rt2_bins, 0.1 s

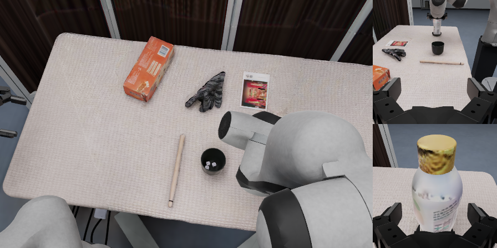R 414 -296 136, 13 -86 -50, -99 -15 0, 85. L 305 500 244, 14 -93 -34, -99 -15 1, 85. Camera -3 -6 1059, 42 9 -90, 21 -98 0

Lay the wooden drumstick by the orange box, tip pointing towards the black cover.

0 126 138 134 128 128 128 12 128 128 128 128 128 128 0
